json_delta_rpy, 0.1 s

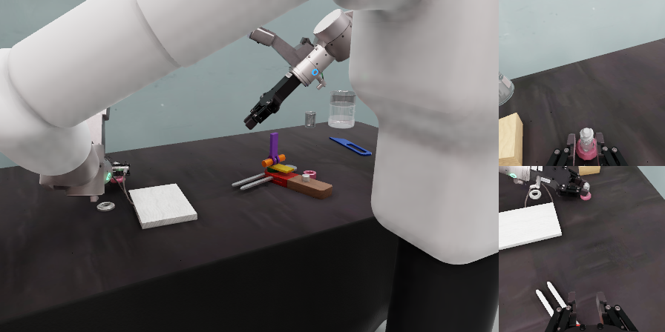R 512 16 132, 24 67 -70, 94 -35 -1, 28. L 630 294 28, 87 -37 -34, -39 -92 0, 27. Camera -321 454 366, 83 -44 -34, -46 -89 0

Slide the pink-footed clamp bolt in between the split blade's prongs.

{"right": {"grip": 0.39}, "left": {"position": {"x": 0.6, "y": -0.7, "z": -0.9}, "grip": 0.39}}
